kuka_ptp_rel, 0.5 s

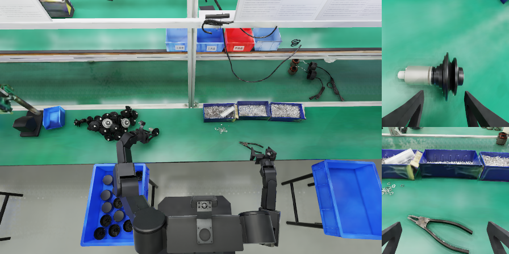R joints 9 24 -18 -103 -27 11 31, 418 -391 125, 94 0 -35, 1 -100 2, 99. L joints 36 -28 -10 42 49 -53 -56, 551 302 49, 40 -62 -67, -57 -74 34, 48. Camera 65 58 1302, 39 -2 -92, -2 -100 1

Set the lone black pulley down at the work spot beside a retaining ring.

L: PTP_REL {A1 0.23, A2 0.27, A3 -0.11, A4 -0.62, A5 -0.76, A6 -0.14, A7 0.68}
L: GRIP(48.0)
